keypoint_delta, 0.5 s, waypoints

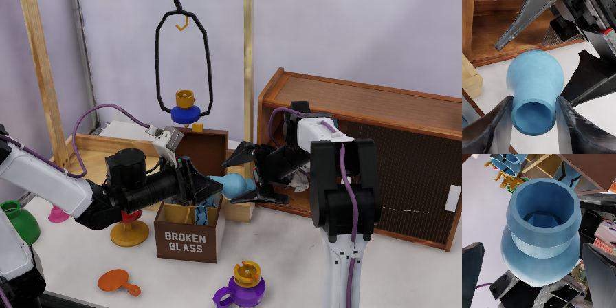R 4 687 920, -67 70 25, 20 49 -85, 82. L -42 671 897, 82 0 57, 54 -32 -78, 33. Camera 884, 0 55 83, 100 0 0

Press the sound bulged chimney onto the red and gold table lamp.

R500500500501502497499498505 L500498500485505521509491485
